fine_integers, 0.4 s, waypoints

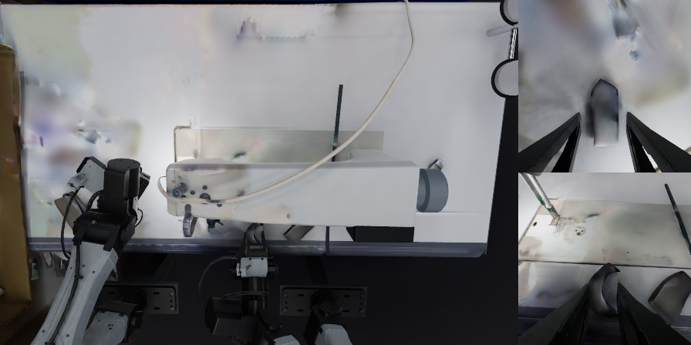R 173 -62 45, 75 3 -66, 6 -100 1, 36. L 305 233 25, 19 30 -93, 82 -57 -2, 57. Camera 480 -88 857, -19 2 -98, 0 -100 -2
17258,-6245,4497,-28493,-903,-12960,3578,30456,23336,2505,-25963,-13447,-4655,5739

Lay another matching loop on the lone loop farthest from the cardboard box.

17264,-6567,3850,-28506,-840,-12968,3304,30655,23335,1374,-25838,-13651,-4744,5298
